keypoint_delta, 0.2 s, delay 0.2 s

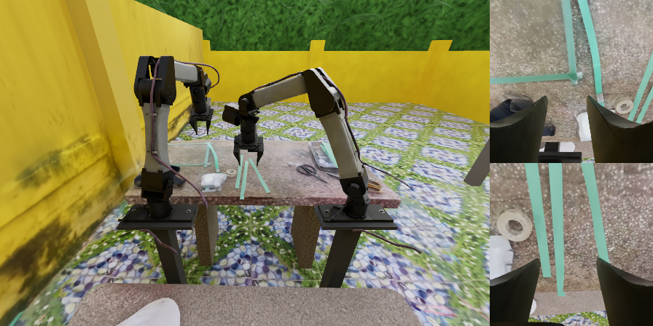R 15 397 740, 3 96 27, 100 -2 -5, 67. L -194 318 889, 0 95 33, 100 1 -1, 46. Camera 469, 0 48 88, 100 0 0

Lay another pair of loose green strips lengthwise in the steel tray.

R465523486495504489504505484 L500500500505500500496500500
